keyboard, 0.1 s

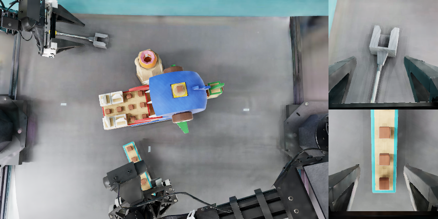R -53 641 -129, -10 97 24, 91 -1 41, 48. L -252 672 305, 86 51 3, 1 4 -100, 55. Camera 721, 0 99 12, 100 0 0

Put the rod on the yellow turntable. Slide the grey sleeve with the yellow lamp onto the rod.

R> f1 L> d2 f2
